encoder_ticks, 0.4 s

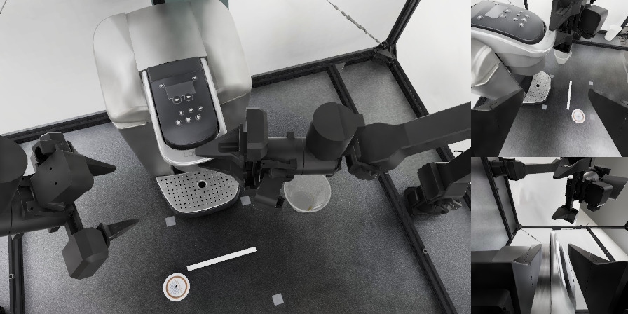R joints 3 82 50 32 4 -90, 103 -12 298, 26 97 0, 0 0 100, 34. L joints 0 71 80 -49 0 0, 73 119 307, 16 -74 -65, -98 -21 0, 86. Camera -145 11 813, 41 -12 -90, -28 -96 0
2078,2981,2612,2415,2091,1026,34,2049,2860,2960,1489,2051,2047,86

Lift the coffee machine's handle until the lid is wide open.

2069,2956,2696,2269,2075,1160,34,2049,2860,2960,1489,2051,2047,86
